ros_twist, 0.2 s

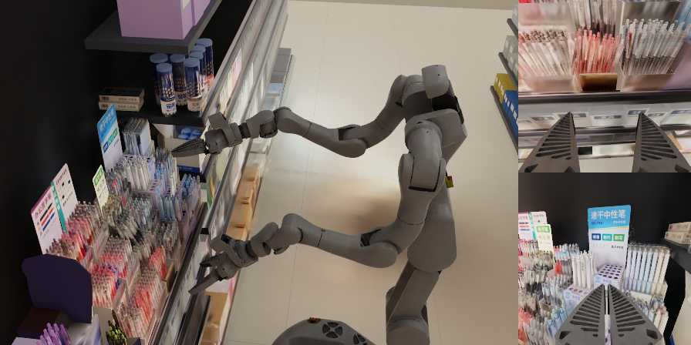R 667 -78 312, 90 36 -24, 38 -93 1, 5. L 524 224 24, 76 -1 -65, -2 -100 -1, 119. Base. Camera 89 1535 1385, 14 -81 -56, -99 -17 0

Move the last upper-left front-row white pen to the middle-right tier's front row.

right_twist: {linear: {x: -0.001, y: 0.002, z: 0.000}, angular: {x: 0.00, y: 0.00, z: 0.00}}
right_gripper: {position: 0.000}
left_twist: {linear: {x: 0.000, y: 0.000, z: 0.000}, angular: {x: 0.00, y: 0.00, z: 0.00}}
left_gripper: {position: 0.119}
cmd_vel: {linear: {x: 0.000, y: 0.000}, angular: {z: 0.00}}
